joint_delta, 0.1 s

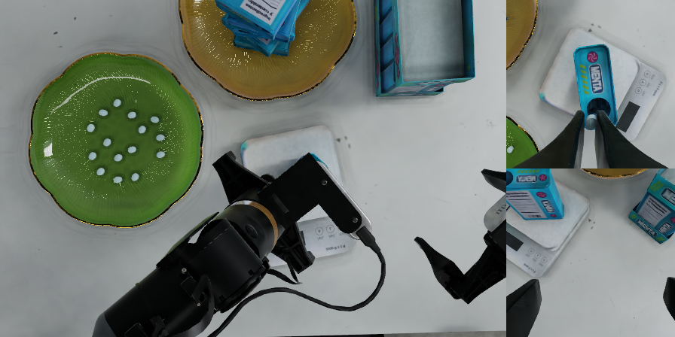R joints -16 61 -41 36 59 -74, 233 -244 182, 41 39 -82, 69 -72 0, 100. L joints -51 103 -87 -2 59 3, 258 -44 162, 17 -25 -95, -81 -59 1, 8. Camera 288 -29 805, 0 2 -100, -4 -100 -2

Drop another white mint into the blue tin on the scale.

L489502509506482490496
